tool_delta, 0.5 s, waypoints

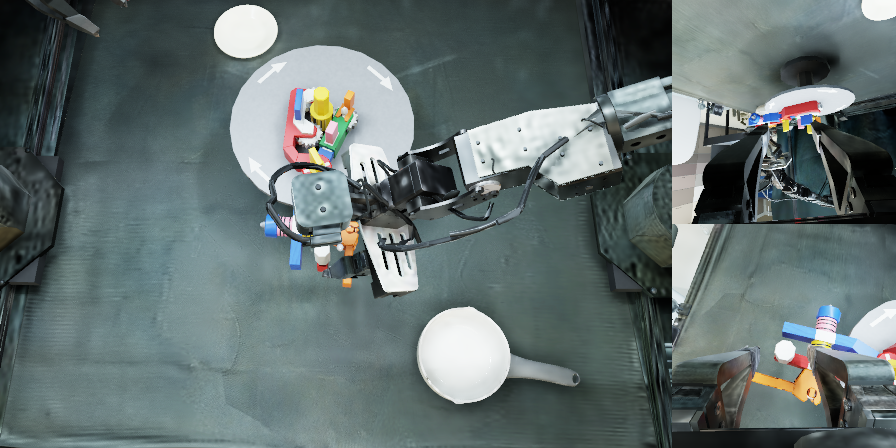R -14 609 179, -61 79 -11, -20 -1 98, 41. L -270 556 450, 57 73 -37, 55 0 84, 38. Camera 776, 0 95 33, 100 0 0

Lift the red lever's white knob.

R496499506500499500501 L501500499501500499499
